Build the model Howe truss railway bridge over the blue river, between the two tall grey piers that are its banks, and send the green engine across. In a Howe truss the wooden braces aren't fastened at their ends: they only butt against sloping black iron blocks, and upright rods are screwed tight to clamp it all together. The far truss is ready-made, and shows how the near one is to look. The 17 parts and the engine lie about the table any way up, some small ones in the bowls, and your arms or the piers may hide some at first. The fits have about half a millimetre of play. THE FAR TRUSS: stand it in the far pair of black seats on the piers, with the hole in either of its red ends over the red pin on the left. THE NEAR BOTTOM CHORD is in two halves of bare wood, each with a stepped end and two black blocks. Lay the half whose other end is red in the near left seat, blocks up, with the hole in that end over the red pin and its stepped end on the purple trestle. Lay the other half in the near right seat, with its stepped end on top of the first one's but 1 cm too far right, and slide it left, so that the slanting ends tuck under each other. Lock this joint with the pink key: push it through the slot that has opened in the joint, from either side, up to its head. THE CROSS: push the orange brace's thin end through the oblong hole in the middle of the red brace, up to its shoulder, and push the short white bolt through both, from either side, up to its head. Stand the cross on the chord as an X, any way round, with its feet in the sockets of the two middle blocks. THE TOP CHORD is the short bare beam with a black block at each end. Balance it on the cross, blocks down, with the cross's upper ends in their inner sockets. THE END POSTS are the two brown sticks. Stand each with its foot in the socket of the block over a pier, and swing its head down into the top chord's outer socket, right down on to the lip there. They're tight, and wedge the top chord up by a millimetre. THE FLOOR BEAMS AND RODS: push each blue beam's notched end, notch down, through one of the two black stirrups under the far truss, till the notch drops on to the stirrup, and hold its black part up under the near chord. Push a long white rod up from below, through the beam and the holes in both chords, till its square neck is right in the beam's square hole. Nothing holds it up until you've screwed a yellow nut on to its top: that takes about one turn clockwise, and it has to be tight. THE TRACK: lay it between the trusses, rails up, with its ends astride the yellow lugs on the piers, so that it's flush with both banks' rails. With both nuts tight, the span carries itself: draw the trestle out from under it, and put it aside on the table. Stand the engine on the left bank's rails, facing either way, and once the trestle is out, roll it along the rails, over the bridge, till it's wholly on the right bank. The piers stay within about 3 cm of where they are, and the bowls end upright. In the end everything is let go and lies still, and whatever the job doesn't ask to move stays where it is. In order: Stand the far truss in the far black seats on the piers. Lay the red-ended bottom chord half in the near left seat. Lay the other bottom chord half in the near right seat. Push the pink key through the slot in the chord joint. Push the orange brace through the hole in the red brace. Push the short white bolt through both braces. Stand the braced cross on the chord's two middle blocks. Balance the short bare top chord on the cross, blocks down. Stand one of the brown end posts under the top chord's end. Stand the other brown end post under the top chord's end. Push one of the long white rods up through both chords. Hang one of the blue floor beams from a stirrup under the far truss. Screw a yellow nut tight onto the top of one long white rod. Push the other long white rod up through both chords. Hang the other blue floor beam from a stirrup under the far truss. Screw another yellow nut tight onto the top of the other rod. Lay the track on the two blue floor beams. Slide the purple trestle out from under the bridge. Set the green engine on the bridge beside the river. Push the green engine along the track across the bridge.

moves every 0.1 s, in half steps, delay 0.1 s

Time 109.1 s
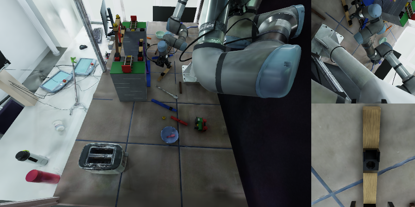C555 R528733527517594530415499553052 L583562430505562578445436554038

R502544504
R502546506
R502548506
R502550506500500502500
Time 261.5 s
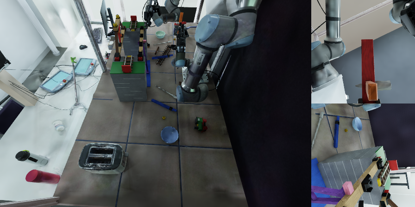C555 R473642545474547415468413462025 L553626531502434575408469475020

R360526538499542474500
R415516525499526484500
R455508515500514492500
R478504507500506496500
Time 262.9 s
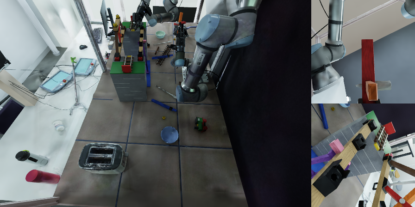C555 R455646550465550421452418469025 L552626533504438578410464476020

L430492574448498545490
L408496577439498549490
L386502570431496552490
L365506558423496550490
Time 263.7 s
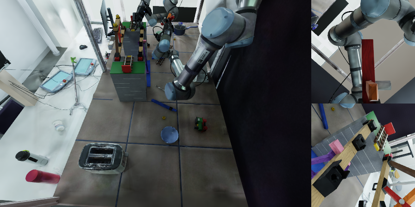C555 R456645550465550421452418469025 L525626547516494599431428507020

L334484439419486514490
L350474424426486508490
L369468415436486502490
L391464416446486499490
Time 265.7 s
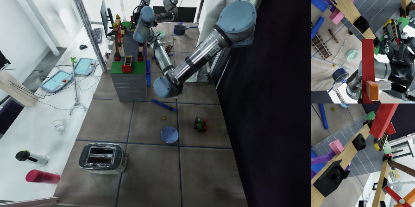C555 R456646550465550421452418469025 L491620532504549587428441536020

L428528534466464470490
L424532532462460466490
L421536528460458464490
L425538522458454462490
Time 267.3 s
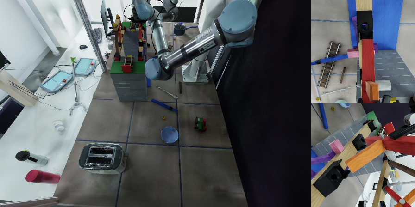C555 R456646550465550421452418469025 L470633535498589546400497501020

L498504498
hold
hold
hold
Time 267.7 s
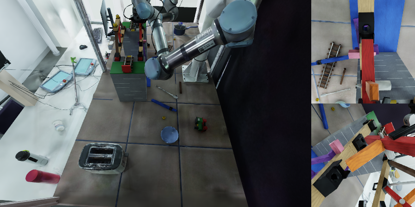C555 R456646550465550421452418469025 L470633534499589545400499499020

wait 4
L500504502
L500510502500498502490
L500514502
L500518500
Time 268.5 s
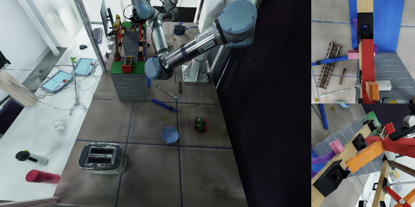C555 R456646550465550421452418469025 L470633535498589545400498499020

L502520500
L504518500
L504516500
L504516500
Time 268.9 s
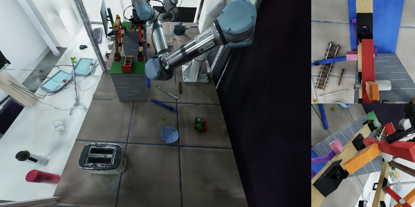C555 R456646550465550421452418469025 L470635535497589545400498498020

L504516500
L504516500
L504516500
L502516500
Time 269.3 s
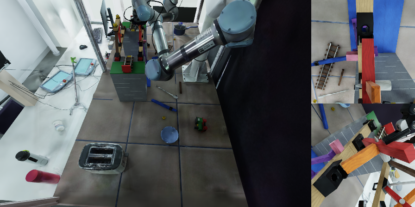C555 R456646550465550421452418469025 L470636535497589545400497499020

L502516500
L502516500
L502516498
L502514498
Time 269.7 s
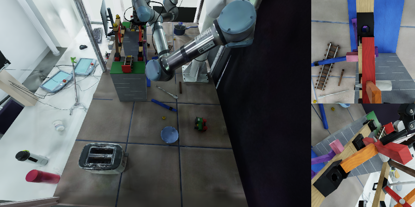C555 R456646550465550421452418469025 L470637535497589545400497499020

L502514498
L502512500
L502512500
L502514500
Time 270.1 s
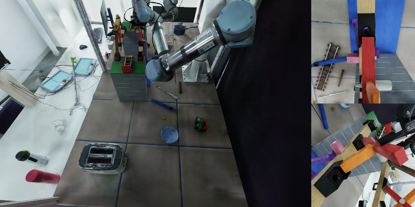C555 R456646550465550421452418469025 L470638535497589545400497498020

L502514500
L502514500
L502514500
L502514498
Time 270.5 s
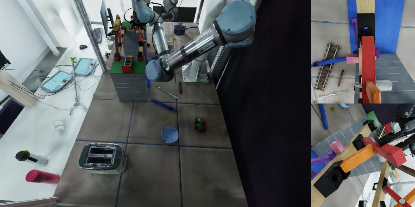C555 R456646550465550421452418469025 L470638535497589545400497499020

L502512498
L502512498
L502510498
L502510498
L502510498
L502510498
L502510498
L502510498
L502510498
L502510498
L502510500
L502510500500498498514
L502510498500498498514
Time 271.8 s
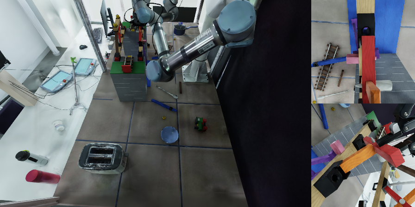C555 R456646550465550421452418469025 L470639535497589545400497499020

L502510498500498498514
L502510498498498498514
L504508500498500498508
L504506500
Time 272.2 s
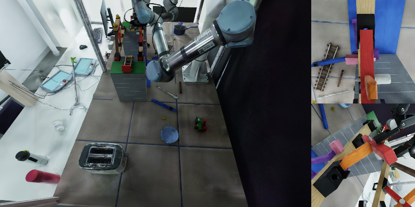C555 R456646550465550421452418469025 L470639535497589545400498498034

L504506500
L502502502
hold
hold
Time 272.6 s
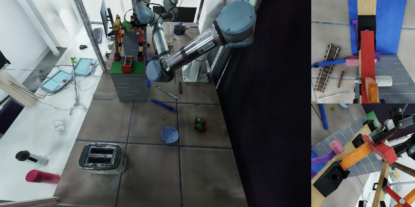C555 R456646550465550421452418469025 L470640534497589545400498498034

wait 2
L500488494
L501478488
L499478488
L499468484
L499464482
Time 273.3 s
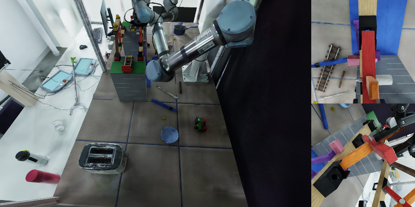C555 R456646550465550421452418469025 L470638534498590545400499498034

L499458478
L499464482
L499462480
L499460480
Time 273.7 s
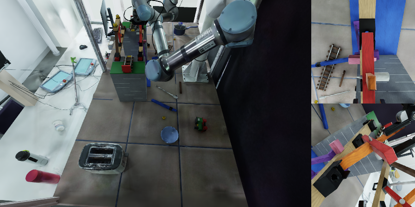C555 R456646550465550421452418469025 L471635532498590545400499498034

L499458478
L499464480
L499472486
L499482490
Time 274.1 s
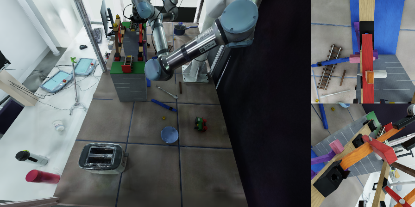C555 R456646550465550421452418469025 L471630530498590545400499498034

L498488494
L498492496
L498494496
L498496496
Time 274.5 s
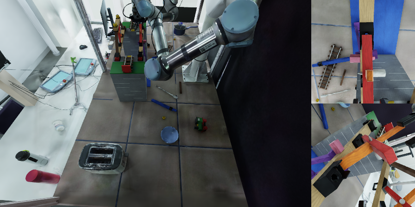C555 R456646550465550421452418469025 L471629529498589545400498498034

hold
hold
hold
hold
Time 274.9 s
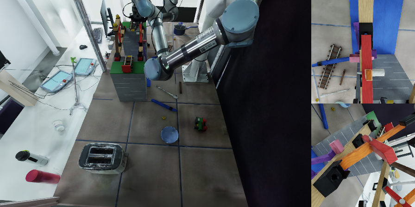C555 R456646550465550421452418469025 L470629529497589545400498498034

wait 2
L500510504492500498500
L500518508484500497500
L499528514474500495500
L501536520468500494500
L501532518470500496500
L503536518476500495500
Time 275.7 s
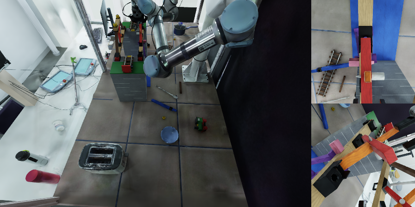C555 R456646550465550421452418469025 L470632530499593536400499498034

L503538518482500497500
L503538518486500497500
L503538516490500499500
L503538516494500498500
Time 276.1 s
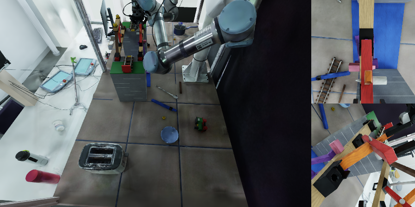C555 R456646550465550421452418469025 L470636532500596528400501498034

L503538514
L503536514
L503530512
L502524508
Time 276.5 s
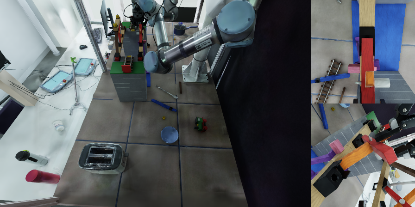C555 R456646550465550421452418469025 L470640533500596526400501498034

L502516506
L502510504
L502508502
L502506502
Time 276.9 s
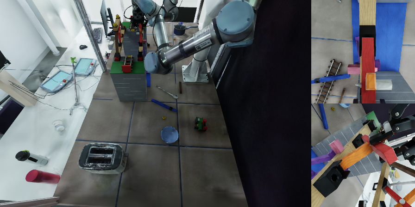C555 R456646550465550421452418469025 L470642534500596526400501498034

hold
L500502500500500500466
L500500500500500500466
L500498500500500500466
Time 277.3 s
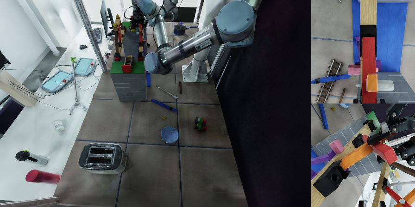C555 R456646550465550421452418469025 L470643534500597526400501498034

hold
L500498500500500500479
L500498500500500500479
L500498500500500500479
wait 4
L498488500
L498480500
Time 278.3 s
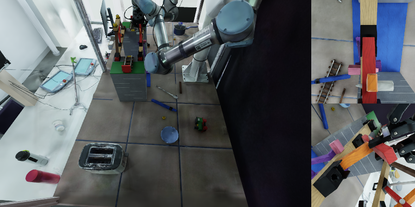C555 R456646550465550421452418469025 L470643534501597526400501498021

L498470500
L498466498
L500462500
L500462500
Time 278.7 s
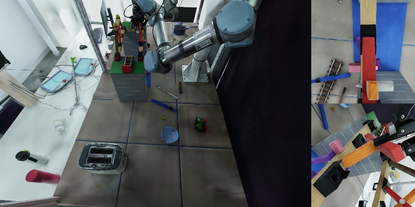C555 R456646550465550421452418469025 L470639534501597526400501498021

L500470502506500502490
L498480504510500501490
L498488506512500501490
L498494506514500501490
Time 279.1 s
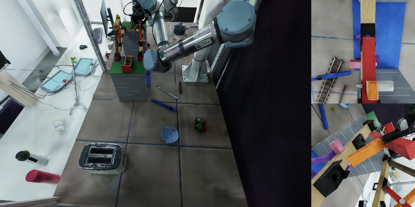C555 R456646550465550421452418469025 L470636534500596528400501498021

L498498504514500501490
L500500504516500501490
L500500504516500501490
L500500504516500501490
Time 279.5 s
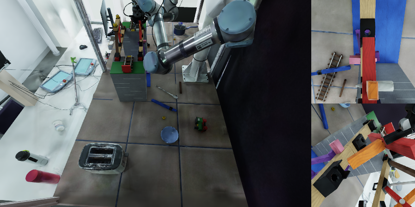C555 R456646550465550421452418469025 L470635535500594534400501498021

L498500504516500501490
L498500506516500501490
L498500504512498501490
L500500502508498502490
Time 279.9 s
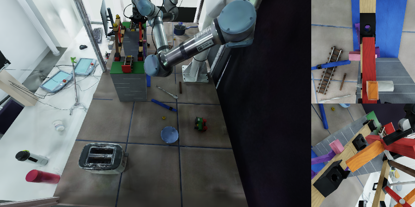C555 R456646550465550421452418469025 L470635536500592540400500498021

hold
hold
hold
hold
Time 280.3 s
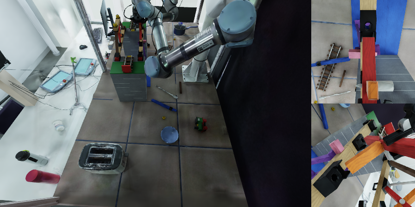C555 R456646550465550421452418469025 L470635537499591542400500497021

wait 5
L500504500
L500506500
L500510502
L500510502
L502510502
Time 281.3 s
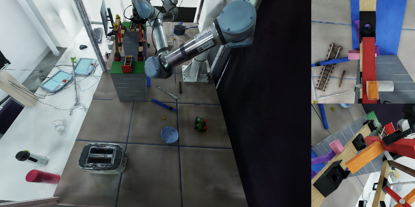C555 R456646550465550421452418469025 L470636536498591542400500497021

L502510502
L500510502
L500510502
L500510502
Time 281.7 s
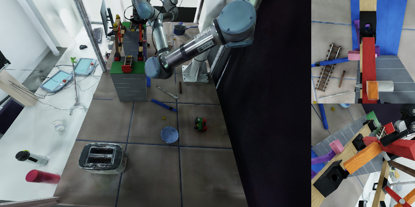C555 R456646550465550421452418469025 L470636536498591542400500497021

L500512502
L500512502
L500512502
L500512500
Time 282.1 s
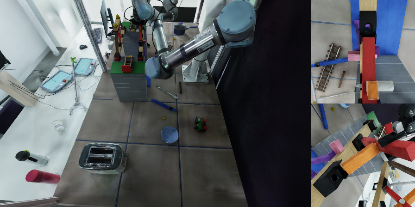C555 R456646550465550421452418469025 L470637536498591542400500497021

L500512500
L500510500
L500508500
L500506502
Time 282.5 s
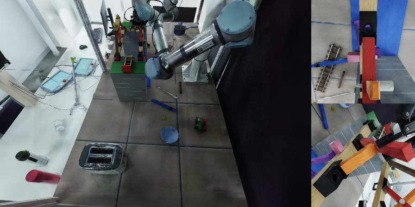C555 R456646550465550421452418469025 L470639536498591542400500497021

L500506502
L500504502
hold
hold
